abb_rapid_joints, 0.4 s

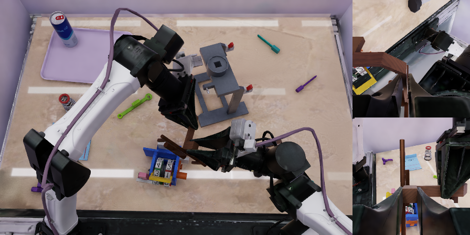R joints 35 55 26 35 -40 7, 194 -33 249, 26 96 8, 97 -25 -6, 20. L joints -37 118 122 -78 39 -28, 259 -31 228, -20 -63 -75, -16 -74 66, 6. Camera 1 -10 907, 37 3 -93, 2 -100 -2
T_ROB_R: MoveAbsJ [35.5,54.6,25.5,35.3,-40.2,6.9], vmax, fine, tool0;
T_ROB_R: g_MoveTo 19.7;
T_ROB_L: MoveAbsJ [-37.3,117.6,121.7,-78.3,39.1,-27.8], vmax, fine, tool0;
T_ROB_L: g_MoveTo 6.1;

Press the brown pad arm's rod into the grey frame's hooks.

T_ROB_R: MoveAbsJ [35.5,54.8,25.5,35.6,-40.3,6.9], vmax, fine, tool0;
T_ROB_R: g_MoveTo 0.0;
T_ROB_L: MoveAbsJ [-37.3,117.5,121.3,-78.0,39.0,-27.9], vmax, fine, tool0;
T_ROB_L: g_MoveTo 24.8;
